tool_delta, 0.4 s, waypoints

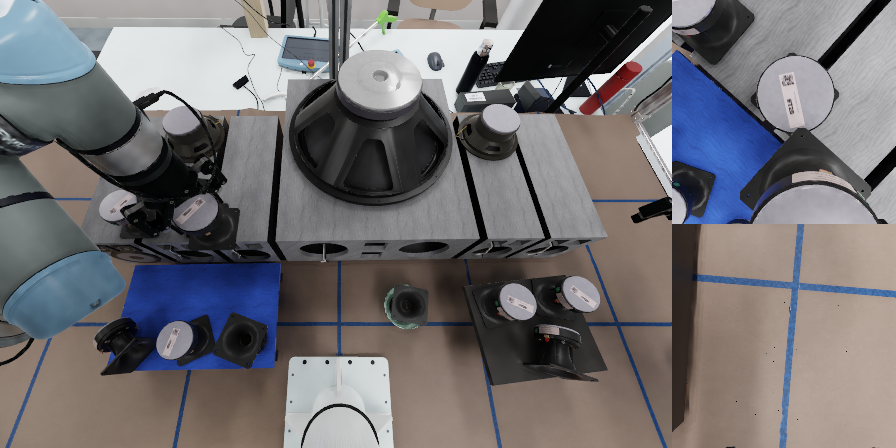R 817 624 284, 3 100 0, 100 -3 7, 88. L -242 437 204, 0 100 0, 70 0 71, 81. Camera 811, 1 92 39, 100 -1 0

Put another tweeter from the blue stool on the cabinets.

L650563491500500500460
